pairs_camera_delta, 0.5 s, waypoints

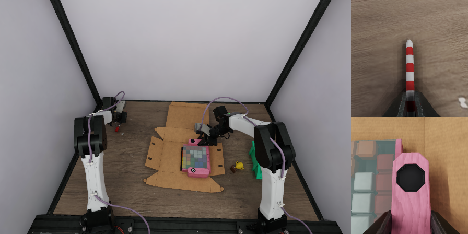R 130 132 915, -63 50 59, 7 -72 69, 30. L -326 -2 1072, 12 1 99, 98 15 -12, 6. Camera 804, 1 -68 -73

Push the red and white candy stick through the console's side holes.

R: position x=+2 y=-45 z=-45 rotation rx=+0.0 ry=+0.7 rz=-0.6 grip=-30 | L: position x=+2 y=-30 z=-37 rotation rx=-1.8 ry=+0.4 rz=-0.4 grip=-6
